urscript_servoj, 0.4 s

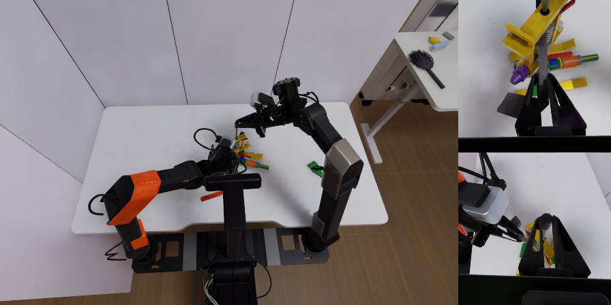R joints 26 106 -114 45 47 -31, 318 -39 286, 14 89 -44, 99 -16 -2, 12. L joints -64 100 -73 12 29 -20, 269 -8 156, 69 -37 -62, -47 -88 0, 10. Camera -144 24 921, 49 -3 -87, -5 -100 1
servoj([0.4491, 1.8484, -1.9870, 0.7885, 0.8260, -0.5462]) # right
rq_move(222) # right
servoj([-1.1206, 1.7486, -1.2714, 0.2145, 0.5143, -0.3524]) # left
rq_move(228) # left

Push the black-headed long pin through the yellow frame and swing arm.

servoj([0.4375, 1.8263, -1.9397, 0.7386, 0.8461, -0.5369]) # right
rq_move(255) # right
servoj([-1.1206, 1.7486, -1.2704, 0.2121, 0.5140, -0.3524]) # left
rq_move(255) # left
